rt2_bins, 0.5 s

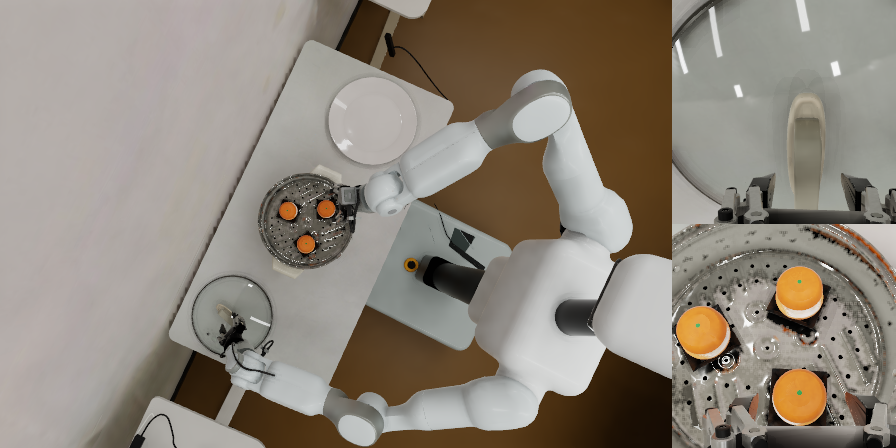R 561 -6 256, 36 23 -90, 53 -85 -1, 72. L 705 483 64, 49 -12 -87, 23 97 0, 56. Camera 511 78 1466, 1 -4 -100, -89 -45 1

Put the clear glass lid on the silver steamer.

0 128 128 128 128 128 128 46 128 128 128 128 128 126 255
